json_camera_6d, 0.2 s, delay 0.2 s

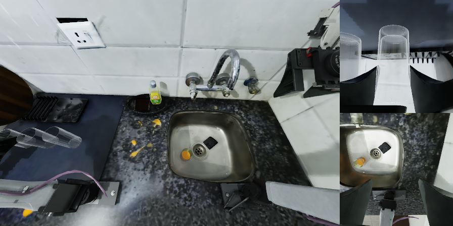R 361 -60 323, 1 9 100, 100 1 -1, 87. L -683 107 486, 16 0 99, -96 -23 15, 54. Camera 543, 0 -51 -86
{"right": {"position": [0.361, -0.060, 0.323], "rotation": [0.013, -0.996, 0.088, 1.000, 0.013, -0.011], "gripper": 0.087}, "left": {"position": [-0.683, 0.107, 0.486], "rotation": [-0.227, 0.973, 0.040, -0.961, -0.231, 0.152], "gripper": 0.054}}

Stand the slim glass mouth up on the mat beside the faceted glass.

{"right": {"position": [0.360, -0.061, 0.322], "rotation": [0.014, -0.996, 0.086, 1.000, 0.013, -0.011], "gripper": 0.087}, "left": {"position": [-0.683, 0.107, 0.490], "rotation": [-0.217, 0.975, 0.041, -0.963, -0.221, 0.155], "gripper": 0.087}}
